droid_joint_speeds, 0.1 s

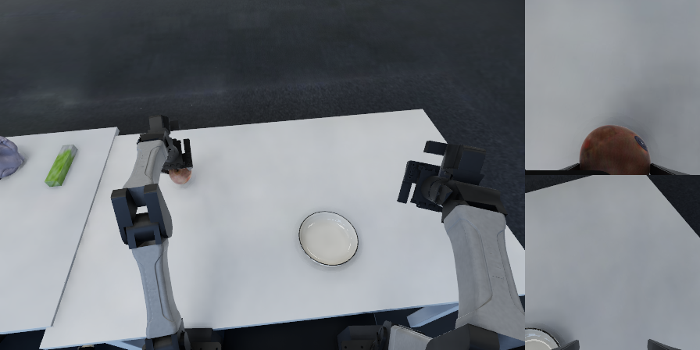R joints -19 73 71 -43 0 -1, 315 -358 222, 67 -23 -71, -32 -95 1, 72. L joints 9 140 128 -46 0 0, 558 342 72, 52 9 -85, 16 -99 -1, 72. Camera -63 22 821, 62 2 -78, -1 -100 -3

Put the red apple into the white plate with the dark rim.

[0.00, 0.00, 0.00, 0.00, 0.00, 0.00, 0.02, 0.01, -0.05, 0.07, -0.07, 0.02, 0.00, 0.56]
